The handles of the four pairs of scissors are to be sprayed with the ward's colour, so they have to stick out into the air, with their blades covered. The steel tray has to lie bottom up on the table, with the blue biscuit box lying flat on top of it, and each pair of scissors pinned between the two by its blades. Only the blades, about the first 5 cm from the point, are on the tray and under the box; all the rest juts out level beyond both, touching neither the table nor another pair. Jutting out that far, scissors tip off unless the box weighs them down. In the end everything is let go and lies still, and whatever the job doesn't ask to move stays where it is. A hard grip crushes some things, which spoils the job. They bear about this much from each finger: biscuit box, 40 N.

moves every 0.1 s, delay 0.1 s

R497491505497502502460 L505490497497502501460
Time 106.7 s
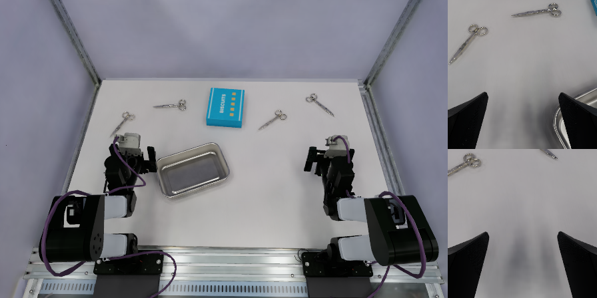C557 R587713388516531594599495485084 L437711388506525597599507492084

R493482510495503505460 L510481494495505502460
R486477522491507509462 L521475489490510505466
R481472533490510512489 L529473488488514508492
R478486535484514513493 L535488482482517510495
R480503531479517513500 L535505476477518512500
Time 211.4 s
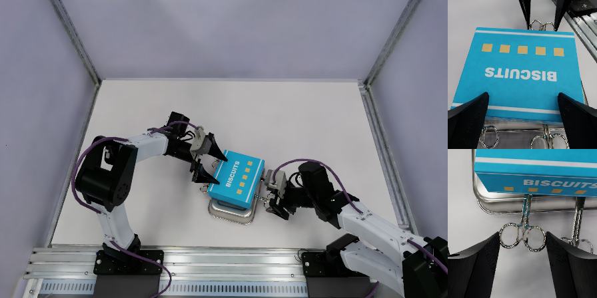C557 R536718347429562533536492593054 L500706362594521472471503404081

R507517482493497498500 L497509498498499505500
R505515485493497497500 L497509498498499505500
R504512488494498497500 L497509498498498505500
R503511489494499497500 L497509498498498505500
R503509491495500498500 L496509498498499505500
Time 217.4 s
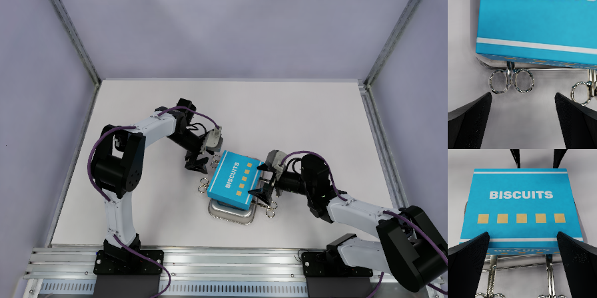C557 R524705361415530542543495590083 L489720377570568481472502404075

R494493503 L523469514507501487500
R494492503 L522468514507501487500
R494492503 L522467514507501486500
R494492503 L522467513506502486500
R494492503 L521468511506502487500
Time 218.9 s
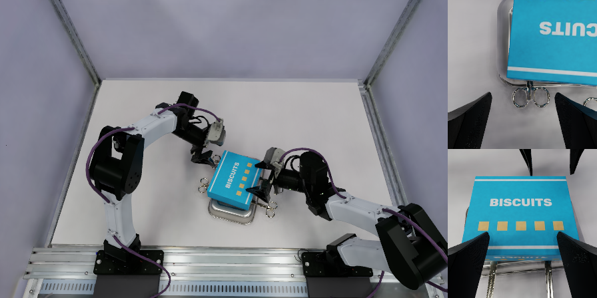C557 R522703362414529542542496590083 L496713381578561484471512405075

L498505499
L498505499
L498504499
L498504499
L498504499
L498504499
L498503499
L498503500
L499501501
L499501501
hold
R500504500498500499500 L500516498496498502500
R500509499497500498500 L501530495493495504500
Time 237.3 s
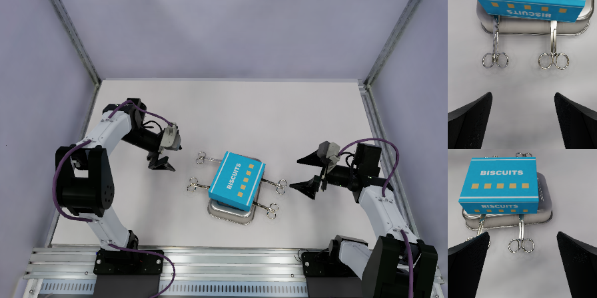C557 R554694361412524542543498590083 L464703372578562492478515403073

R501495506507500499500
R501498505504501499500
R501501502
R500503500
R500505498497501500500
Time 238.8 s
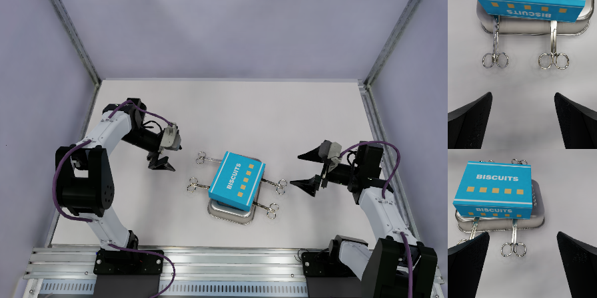C557 R554692363412521543542491590083 L464703372578562492478515403073

hold
hold
hold
hold
hold
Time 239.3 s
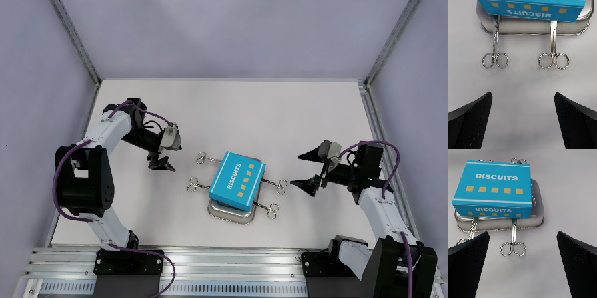C557 R554692363413521544543491590083 L464703372578562492478515403073

hold
hold
hold
hold
hold
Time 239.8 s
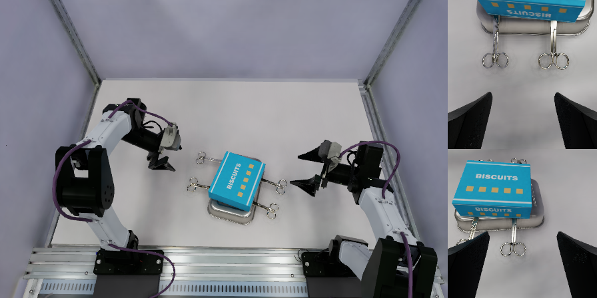C557 R554692363413521544543491590083 L464703372578562492478515403073

hold
hold
hold
hold
hold
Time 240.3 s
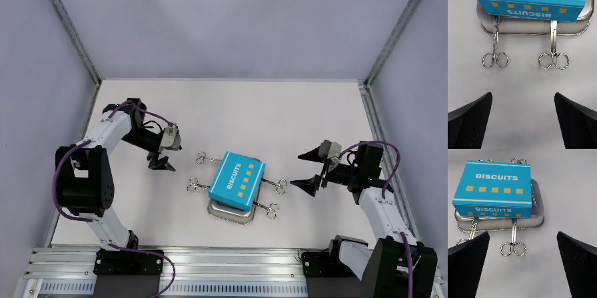C557 R554692363413521544543491590083 L464703372578562492478515403073

done
